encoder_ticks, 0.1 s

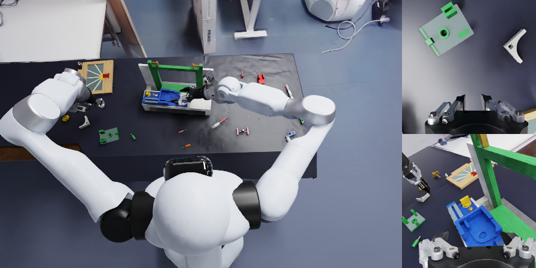R joints 22 49 -74 92 98 -20 -14, 545 60 143, 28 79 -55, 78 -52 -34, 89. L joints 116 56 -30 -74 62 -31 -27, 550 441 87, 16 -3 -99, 34 94 3, 28. Camera -28 -21 1167, 34 -2 -94, -9 -100 -1
2300,2605,1207,3100,3168,1825,1892,89,3365,2682,1705,1203,2758,1694,1746,28

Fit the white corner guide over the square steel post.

2300,2605,1207,3100,3168,1825,1892,90,3360,2652,1719,1197,2670,1676,1826,27
